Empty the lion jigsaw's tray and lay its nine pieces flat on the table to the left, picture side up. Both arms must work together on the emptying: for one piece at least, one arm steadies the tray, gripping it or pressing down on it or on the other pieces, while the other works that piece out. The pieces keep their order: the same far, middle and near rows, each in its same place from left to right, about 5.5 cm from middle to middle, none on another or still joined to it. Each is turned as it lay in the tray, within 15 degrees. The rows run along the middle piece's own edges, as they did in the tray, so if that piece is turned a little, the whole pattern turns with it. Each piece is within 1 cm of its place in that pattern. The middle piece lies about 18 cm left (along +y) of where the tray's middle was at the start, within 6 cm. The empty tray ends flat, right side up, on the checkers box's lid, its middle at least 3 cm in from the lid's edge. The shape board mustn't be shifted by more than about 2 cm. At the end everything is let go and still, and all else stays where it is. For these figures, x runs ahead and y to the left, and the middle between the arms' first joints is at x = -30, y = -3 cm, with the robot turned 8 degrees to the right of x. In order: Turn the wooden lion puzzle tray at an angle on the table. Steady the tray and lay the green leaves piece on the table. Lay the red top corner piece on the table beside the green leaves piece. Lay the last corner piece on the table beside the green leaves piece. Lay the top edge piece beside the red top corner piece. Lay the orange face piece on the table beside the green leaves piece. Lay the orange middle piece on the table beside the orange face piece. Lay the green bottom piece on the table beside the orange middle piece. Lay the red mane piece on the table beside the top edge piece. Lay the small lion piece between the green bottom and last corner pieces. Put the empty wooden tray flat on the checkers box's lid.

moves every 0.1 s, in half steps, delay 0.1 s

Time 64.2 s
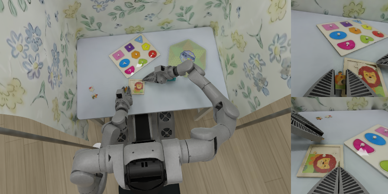C573 R492815377421562503504501600000e591750295 L464811363501561579598486509024e424767221

R502506498 L442498472498484504500
R502506498 L419500462497476508500
R502506498 L400502452497472510500
R502506498 L391504445497470508500
R502506498 L385506443497468510500
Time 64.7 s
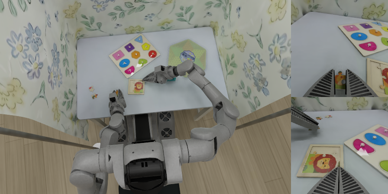C573 R492815377421562503504501600000e591750295 L446810355485562577596491527024e426764213

R502506498 L387510441497466510500
R502506498 L397510448497470508500e538482456
R502506498 L406512453497474508500e544484462
R502506498 L437514464498480504500
R502506498 L458518474498486502500
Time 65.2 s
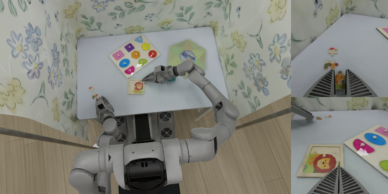C573 R492815377421562503504501600000e591750295 L421812343462561569587498550024e432760203

R502506498 L475518486498494502500
R502506498 L489516493
R502506498 L496512496e525498494
R502506498 L496510498e527498493
R502506498 L499510494
